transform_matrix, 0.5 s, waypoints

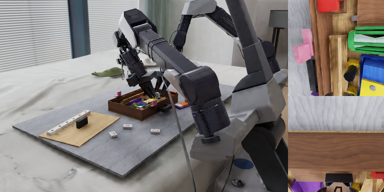R 340 -42 62, 3 61 -79, -100 5 0, 25. L 319 52 81, -41 -24 -88, 91 -4 -41, 12. Camera -256 941 436, 54 -78 -32, -82 -57 0
right matrix: -0.034 -0.999 0.032 0.340 -0.793 0.047 0.608 -0.042 -0.609 -0.005 -0.793 0.062; gripper: 0.025
left matrix: -0.060 0.911 -0.408 0.319 0.970 -0.043 -0.239 0.052 -0.236 -0.410 -0.881 0.081; gripper: 0.012

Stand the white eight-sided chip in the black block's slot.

right matrix: -0.029 -0.999 0.030 0.339 -0.793 0.041 0.607 -0.040 -0.608 -0.006 -0.794 0.056; gripper: 0.000
left matrix: -0.060 0.912 -0.406 0.319 0.970 -0.043 -0.240 0.052 -0.237 -0.409 -0.882 0.082; gripper: 0.011
